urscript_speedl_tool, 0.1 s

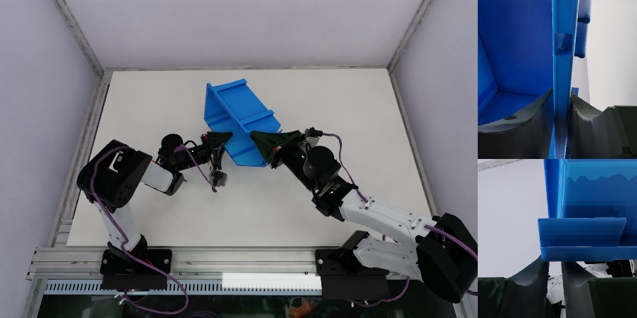R 31 676 442, -59 0 80, -18 98 -13, 11. L -46 810 525, 94 3 34, -2 100 -3, 8. Camera 942, -2 88 48, 100 2 0

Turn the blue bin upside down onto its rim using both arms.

speedl(in_tool([0.000, 0.000, 0.000, 0.00, 0.00, 0.00]), a=5) # right
rq_move(255) # right
speedl(in_tool([0.000, 0.000, 0.000, 0.03, -0.03, 0.00]), a=5) # left
rq_move(255) # left
